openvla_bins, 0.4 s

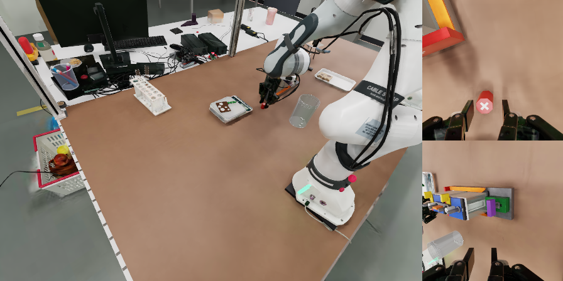R 616 -574 1163, -38 90 21, 56 5 83, 27. L 285 -198 1060, -9 66 75, 42 71 -57, 42. Camera 672, 8 -66 -75

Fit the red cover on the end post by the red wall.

128 128 128 128 128 128 78 128 128 128 128 128 128 121
